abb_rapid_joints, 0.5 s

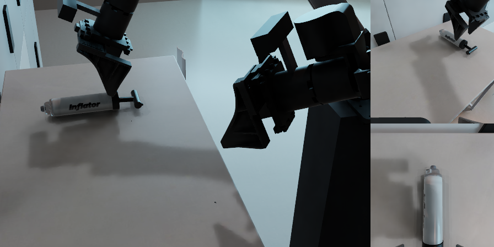R joints -7 127 109 -45 -4 -5, 499 -300 63, 46 2 -89, 0 -100 -2, 74. L joints -40 88 44 17 -3 -1, 331 -22 102, 71 -54 -44, -60 -80 0, 74. Camera 556 639 542, -18 -83 -52, -98 21 0
T_ROB_R: MoveAbsJ [-6.9,126.9,108.6,-44.7,-4.2,-5.4], vmax, fine, tool0;
T_ROB_R: g_MoveTo 73.9;
T_ROB_L: MoveAbsJ [-40.1,87.8,44.4,17.1,-2.7,-1.5], vmax, fine, tool0;
T_ROB_L: g_MoveTo 74.0;

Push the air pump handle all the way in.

T_ROB_R: MoveAbsJ [-7.0,123.2,109.1,-47.2,-3.9,-5.7], vmax, fine, tool0;
T_ROB_R: g_MoveTo 74.0;
